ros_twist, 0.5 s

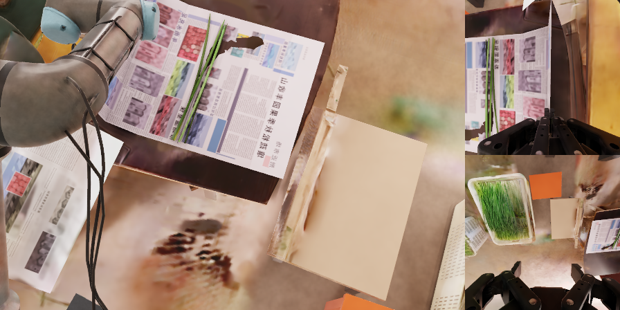R 380 -329 598, 47 4 -88, -2 100 3, 88. L 638 595 100, 3 -19 -98, -17 97 -19, 2. Camera 163 53 1363, 25 13 -96, 46 -89 0

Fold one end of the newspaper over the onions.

right_twist: {linear: {x: 0.000, y: 0.000, z: 0.000}, angular: {x: 0.00, y: 0.00, z: 0.00}}
right_gripper: {position: 0.088}
left_twist: {linear: {x: 0.010, y: -0.058, z: 0.009}, angular: {x: 0.12, y: 0.02, z: -0.01}}
left_gripper: {position: 0.000}
